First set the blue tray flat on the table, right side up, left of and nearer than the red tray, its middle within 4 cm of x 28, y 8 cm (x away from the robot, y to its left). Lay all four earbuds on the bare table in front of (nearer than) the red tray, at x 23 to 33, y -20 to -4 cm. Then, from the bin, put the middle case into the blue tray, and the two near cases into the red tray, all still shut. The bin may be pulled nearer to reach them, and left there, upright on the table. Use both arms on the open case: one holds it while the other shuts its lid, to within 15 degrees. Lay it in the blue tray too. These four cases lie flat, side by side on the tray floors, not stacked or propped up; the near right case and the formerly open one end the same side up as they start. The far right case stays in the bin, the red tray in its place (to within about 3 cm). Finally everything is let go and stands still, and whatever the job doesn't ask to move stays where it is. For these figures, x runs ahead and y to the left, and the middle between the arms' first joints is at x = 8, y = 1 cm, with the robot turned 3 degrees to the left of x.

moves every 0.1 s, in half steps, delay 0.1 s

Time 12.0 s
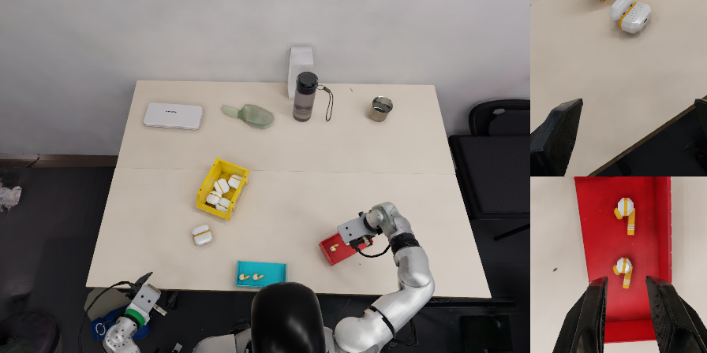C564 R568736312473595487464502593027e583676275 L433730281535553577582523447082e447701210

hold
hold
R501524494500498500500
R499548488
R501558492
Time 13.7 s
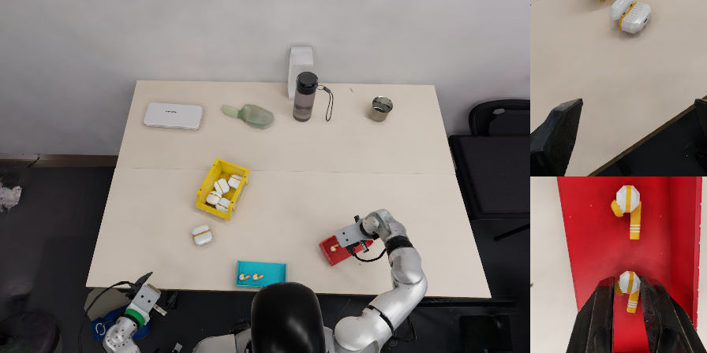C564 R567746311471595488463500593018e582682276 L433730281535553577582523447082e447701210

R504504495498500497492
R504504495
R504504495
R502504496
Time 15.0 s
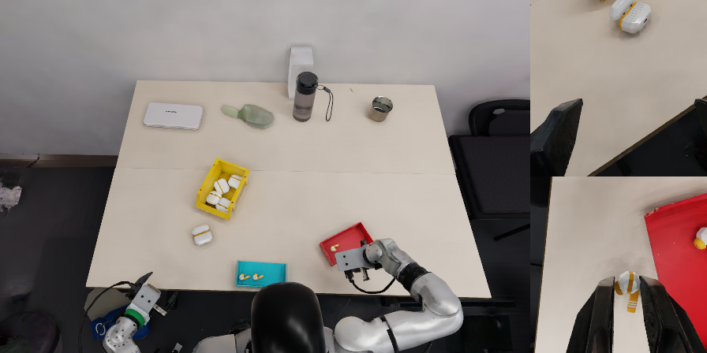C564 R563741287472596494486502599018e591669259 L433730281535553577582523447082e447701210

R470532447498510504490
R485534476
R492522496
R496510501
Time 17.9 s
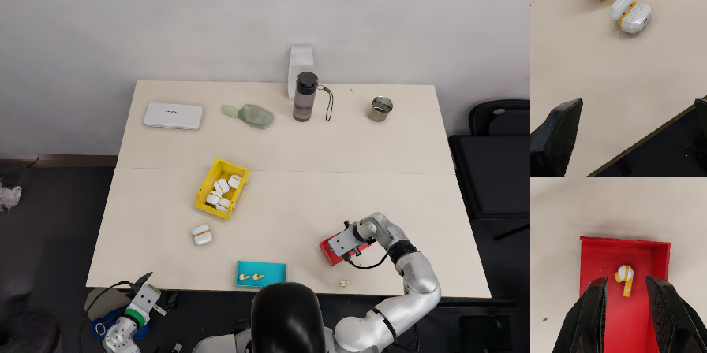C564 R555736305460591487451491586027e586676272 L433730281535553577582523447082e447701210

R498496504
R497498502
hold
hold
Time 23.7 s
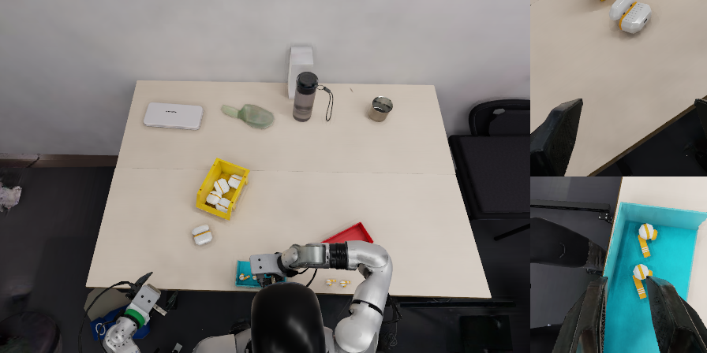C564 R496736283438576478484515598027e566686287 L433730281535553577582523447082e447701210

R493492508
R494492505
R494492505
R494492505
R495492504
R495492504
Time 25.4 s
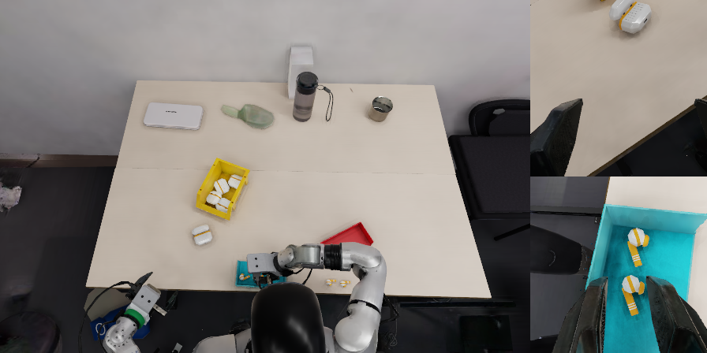C564 R494743285437575481488514598027e564691286 L433730281535553577582523447082e447701210

R504520502
R504508499
R504508499
R503506498
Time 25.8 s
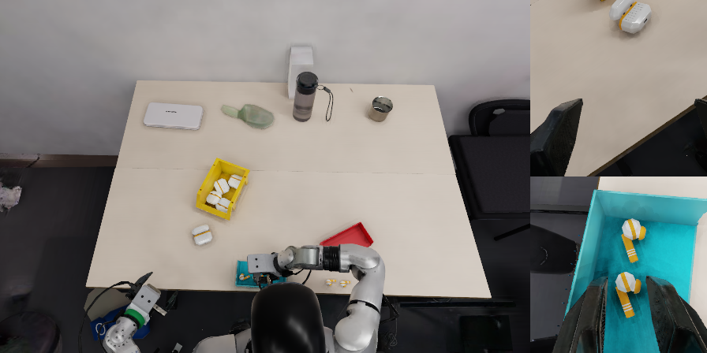C564 R494745285437576482488513598027e563692286 L433730281535553577582523447082e447701210

R503506498
R503506500500500500481
R503506500500500500481
R502504499500500500491
R503504500499500498493
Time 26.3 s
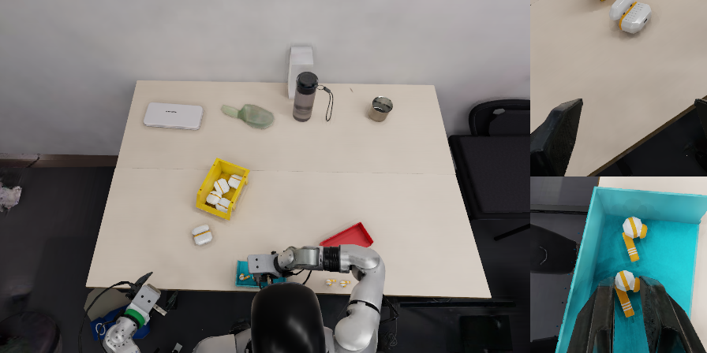C564 R494745285437575482488513598017e563692286 L433730281535553577582523447082e447701210

R503504500499500498493
R503504500499500498492
R502504499
hold
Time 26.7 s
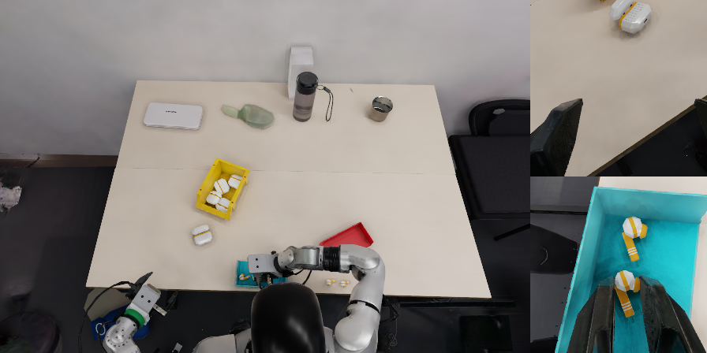C564 R494745285437575482488514598017e564692286 L433730281535553577582523447082e447701210

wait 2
R503484498
R504466499
R529440496
R548418494
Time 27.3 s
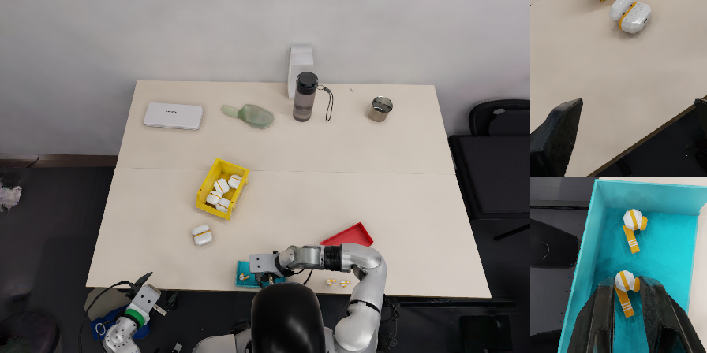C564 R497742286439577483489513599017e568689284 L433730281535553577582523447082e447701210

R585440486499500506490
R604466479498498507490
R614482479499496508490
R613486480502492506490
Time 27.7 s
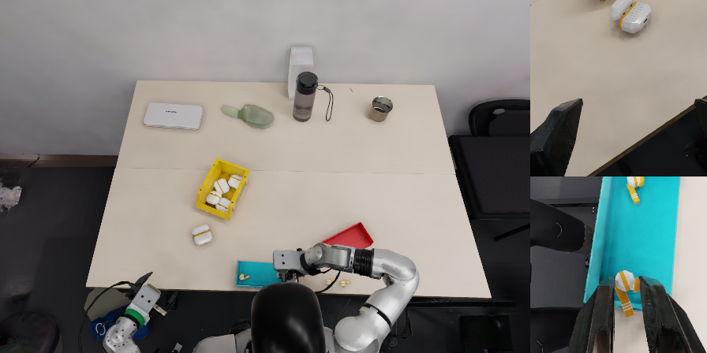C564 R515735285438577484493515599017e580681277 L433730281535553577582523447082e447701210

R613494480502492506490
R612500483502492506490
R573530490502494506490
R535558496504494505490
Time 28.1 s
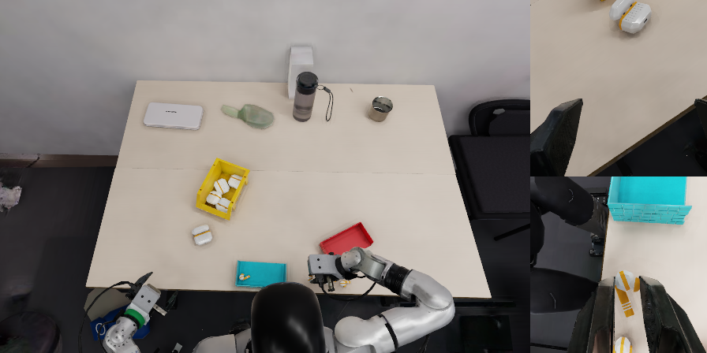C564 R536736283437576484493515599017e590675263 L433730281535553577582523447082e447701210

R506558498501496504490
R507546502
R505522504e500522497
R503510500e502514493
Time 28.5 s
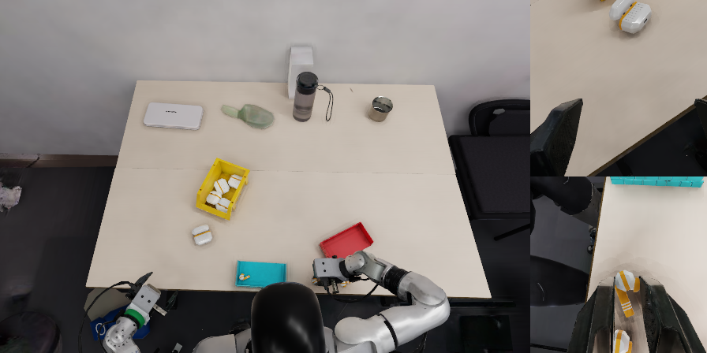C564 R538745282436575482490515598017e590679264 L433730281535553577582523447082e447701210

R502500503
hold
R503500500500500500514
R503498500500500500511
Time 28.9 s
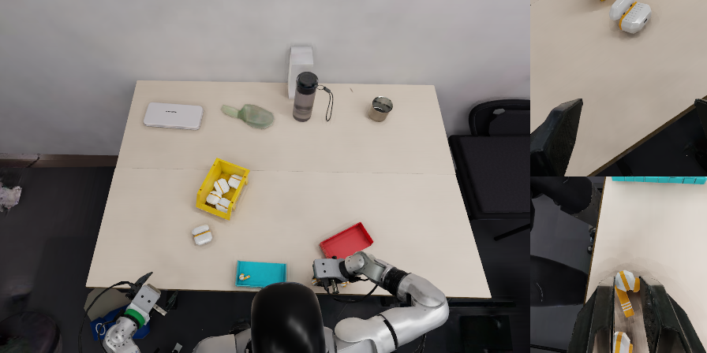C564 R538746282436575482490515598019e591681263 L433730281535553577582523447082e447701210

R501498502500500500507
hold
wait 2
R497478500
R497456500
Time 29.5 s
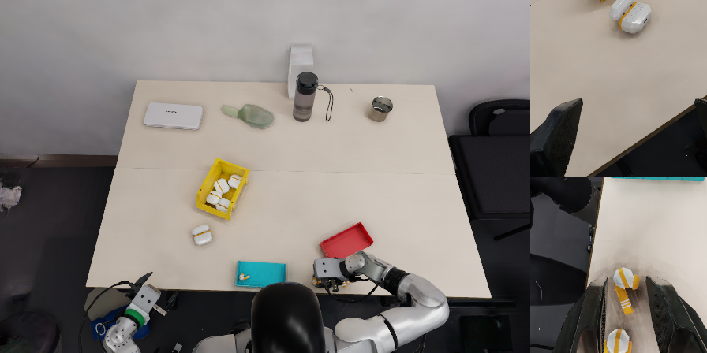C564 R539745282437576483490514599027e590680263 L433730281535553577582523447082e447701210

R453440500500498503500
R410438500498494504500
R374456499497492502500
R364476499497492500500
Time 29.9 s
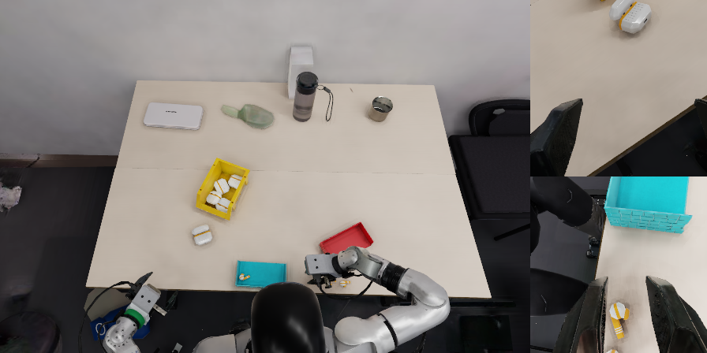C564 R526735284436574481486512598027e586680269 L433730281535553577582523447082e447701210

R362490499496492498500
R366494505498494497500
R368496511499496496500
R369494516499496496500e371532555
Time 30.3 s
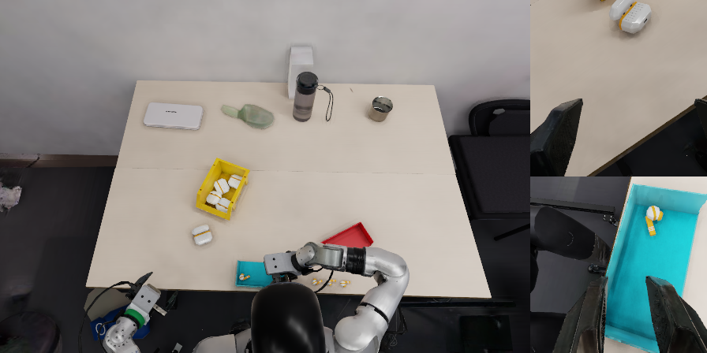C564 R499733283437574475477513596027e570687283 L433730281535553577582523447082e447701210

R403504518e399526529
R433514520503502498500
R470510523506502498500
R484502512
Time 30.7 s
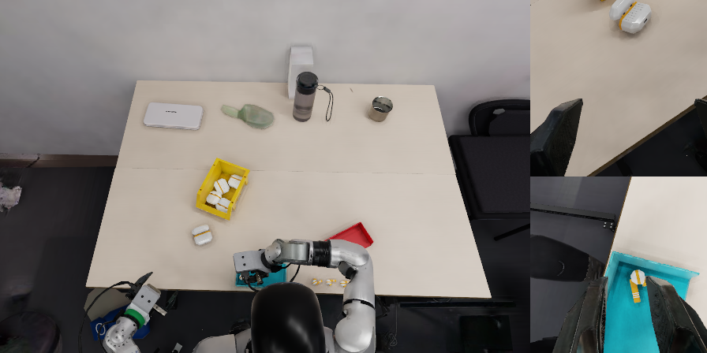C564 R486735284439574473477515596027e556692288 L433730281535553577582523447082e447701210

R493496508
R492494503
R493492500
R494492502
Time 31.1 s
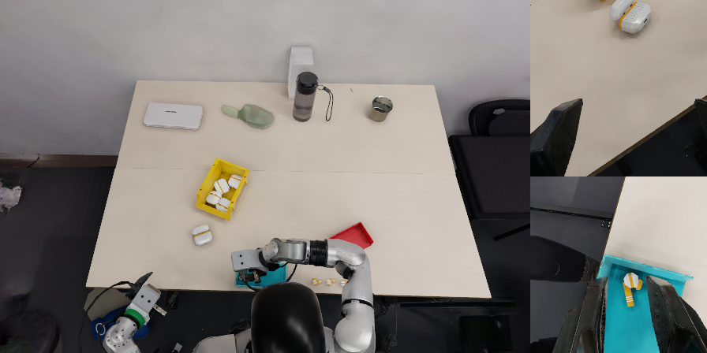C564 R485736285439575474477515596027e554692289 L433730281535553577582523447082e447701210

R496494501
R497496500
hold
hold
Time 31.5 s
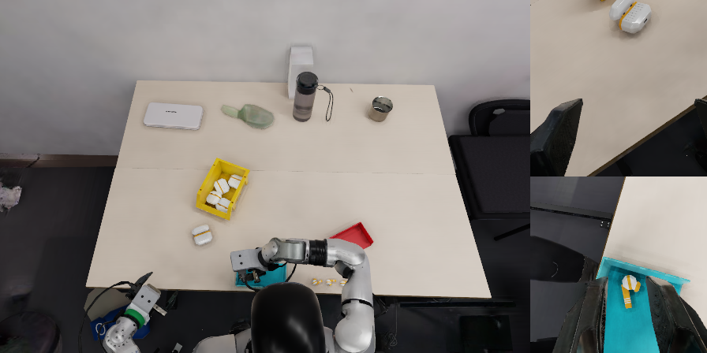C564 R484735285439575474476514596027e554692288 L433730281535553577582523447082e447701210

R499522498501496502500
R500546500500492503500
R503562500
R504562502
R504540499
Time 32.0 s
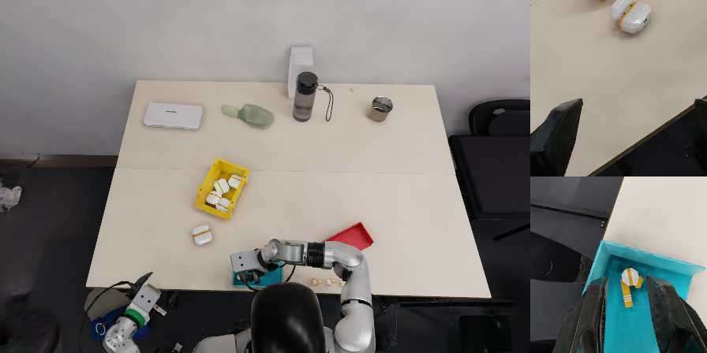C564 R484743285439574472473513595027e553695288 L433730281535553577582523447082e447701210

R504520499
R504508499
R504508499
R504508499
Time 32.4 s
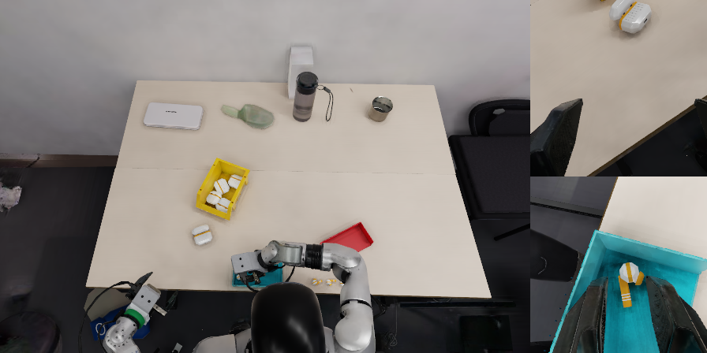C564 R484745285439574472472513595027e553696287 L433730281535553577582523447082e447701210

R503504498
R503504498500500500482
R502504499500500500482
R500502497500500500491
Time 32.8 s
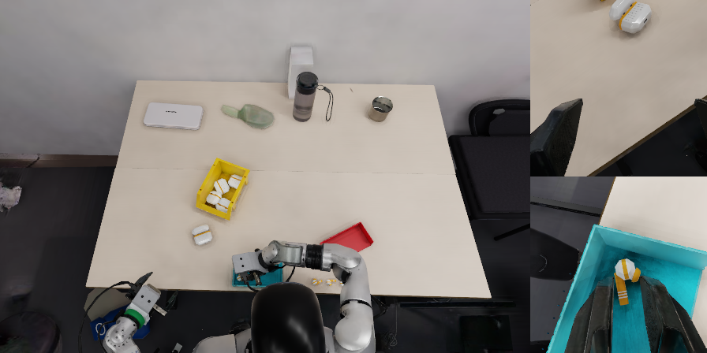C564 R484745285439574472473513595017e553696287 L433730281535553577582523447082e447701210

R499502498500500500493
R500502497500500500493
R500502497500500500493
R502484499
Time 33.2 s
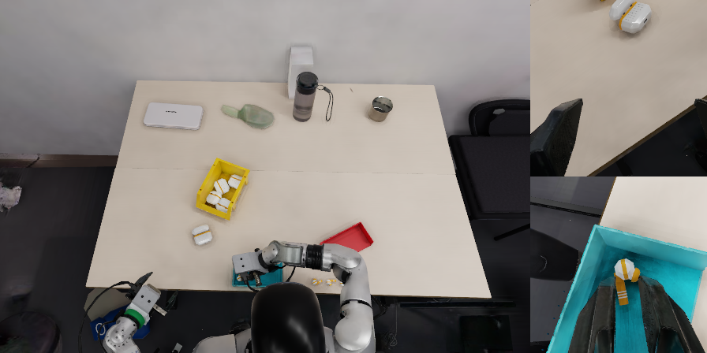C564 R484745285439574472473513595016e554696287 L433730281535553577582523447082e447701210

R502466499
R528440501500508500490
R552422503498516501490
R591442501498526501490
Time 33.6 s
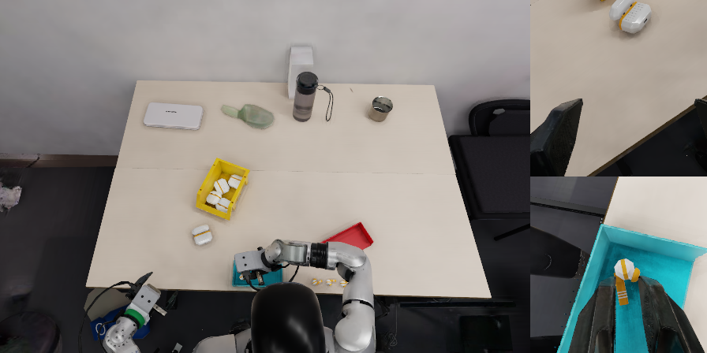C564 R490738287439575477479513597016e561693285 L433730281535553577582523447082e447701210

R608464497498530504490
R620484497500532503490
R616484498501532504490
R611488501502532506490
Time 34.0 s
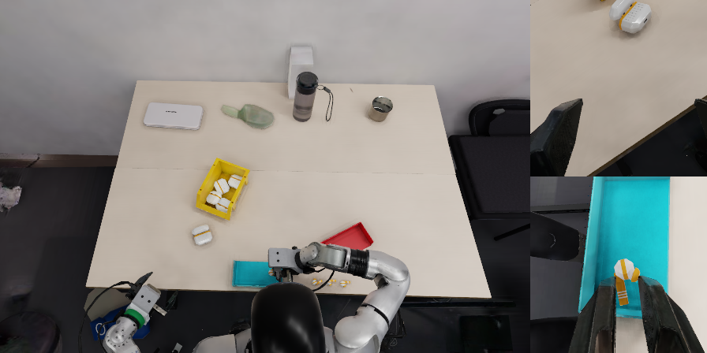C564 R514736288436577491502514599016e580687275 L433730281535553577582523447082e447701210

R610492503502532509490
R568522504503518508490
R528550507505506506490
R500556507504500505490e496546495
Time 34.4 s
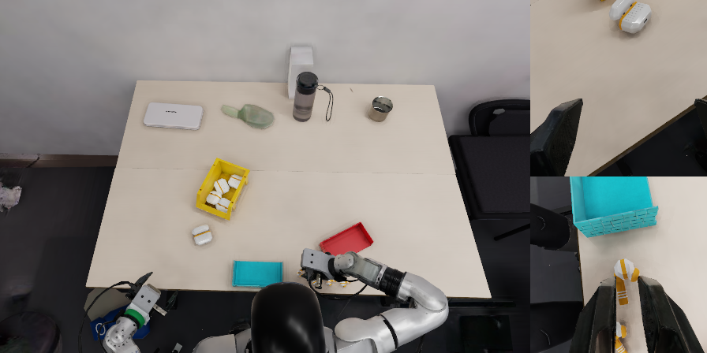C564 R528738287434575499516515598016e590682263 L433730281535553577582523447082e447701210

R509550506e497538492
R506524508
R507508510
R505502504
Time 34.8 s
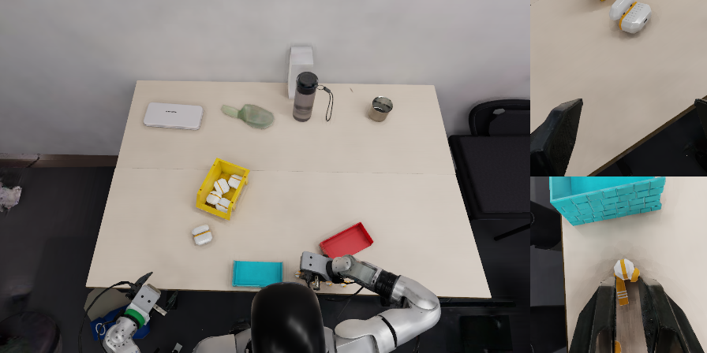C564 R528746288433574500516514598016e590688263 L433730281535553577582523447082e447701210

hold
R503500500500500500514
R503500500500500500512
R503500500500500500508
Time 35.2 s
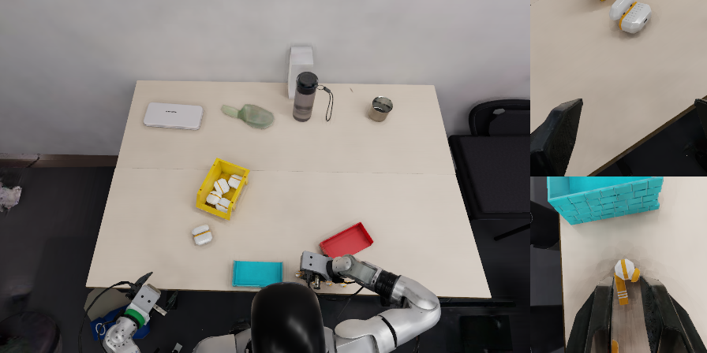C564 R528746288433574500515514598026e590688263 L433730281535553577582523447082e447701210

hold
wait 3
R503480500 L508500514500506507500
R503462500 L516498528499514516500
R526432505500500487500 L536498558497530532500
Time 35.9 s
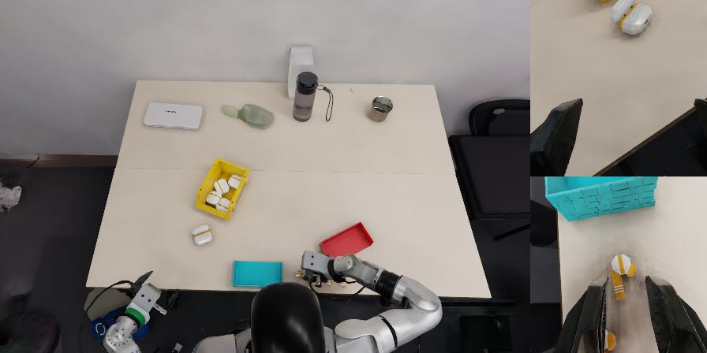C564 R530743289434575501516512598027e590684262 L434729284536554576579526445082e445700213

R548414514502498476500 L549498578495542546500
R583422520504498459500 L560500593495550556500
R600440523502498453500 L560504593493552558500
R587476520502498459500 L558506594493552558500
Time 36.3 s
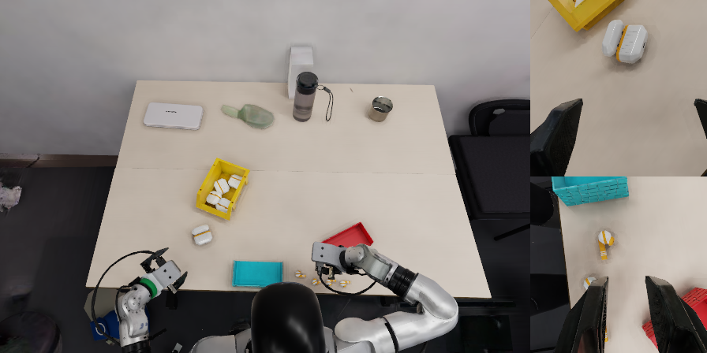C564 R541731292448585503517506598027e592674260 L442727298538565566553543427082e439698223

R569504518503500468500 L556510591493550558500
R537512512504500482500 L552514589492548559500
R519506508501502492500 L549520586488548561500
R508502504 L540526573488542557500
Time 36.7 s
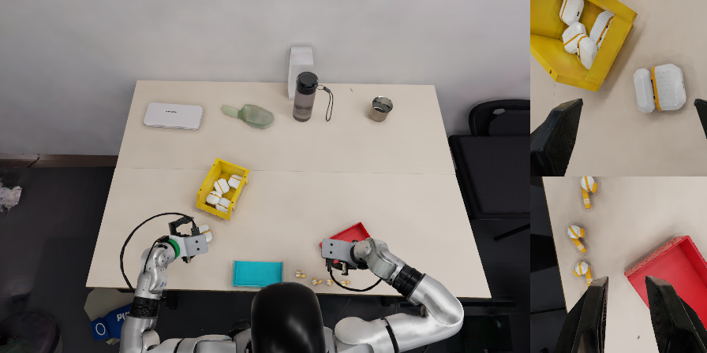C564 R551730294463593504516502599027e592670259 L456724320532578554504556417082e436694247

R505500504 L530528563487536552500
R502500503 L513528538490524537487
R502500503 L502518523495516526487
R501500504 L499512516499510518477
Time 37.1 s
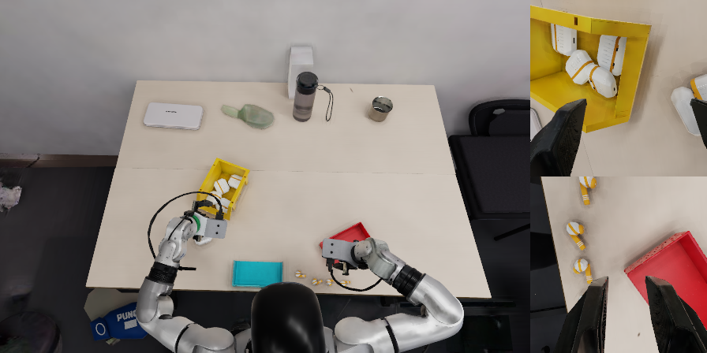C564 R552730294463593503517503599027e592670259 L461729328522587544477549416070e441693262

L504502522501510514482
L504502522501508512476
L503502520503508510484
L501498514503504508492
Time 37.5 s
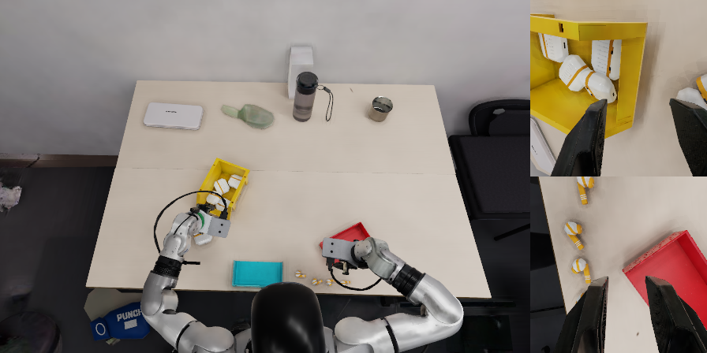C564 R552730295464593504517503599027e592670259 L462731330519589542469546417039e442693264

L501490512504502505500
L501486512
L501486512
L501488512
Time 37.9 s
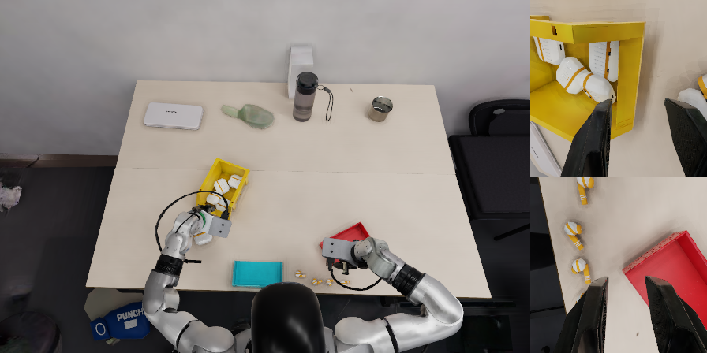C564 R552730295464593504517503599027e592671259 L462732330518589541468545417038e443694265

L503486510
L500490507
L501494504
L500496503
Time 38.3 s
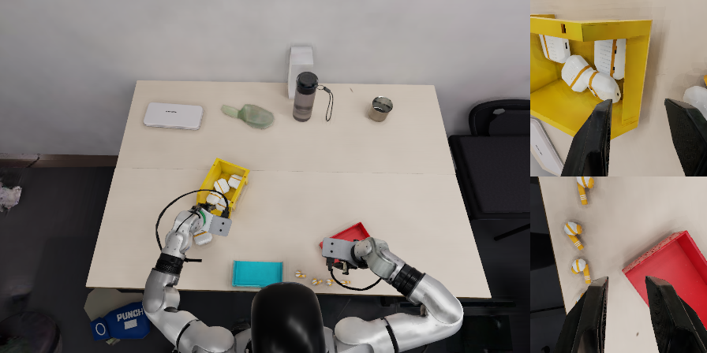C564 R552730295464593504517503599027e592671259 L463730331517589543467546418038e443693266

hold
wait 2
L508510501501504502500
L517522502501508502500
L522544513500506500500
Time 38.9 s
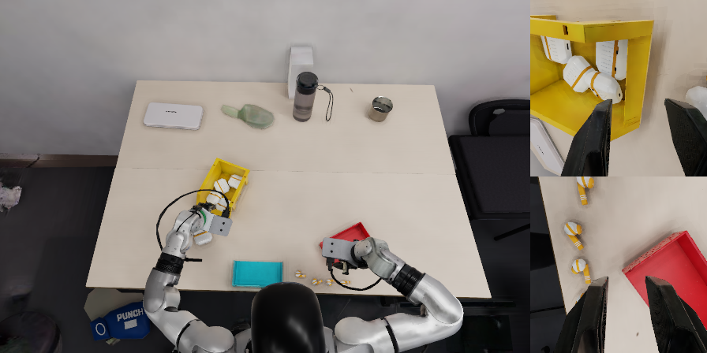C564 R552730295464593504517503599027e592671259 L464731332518588543465547419038e444694267

L518560521
L511552522
L502540516
L499522508
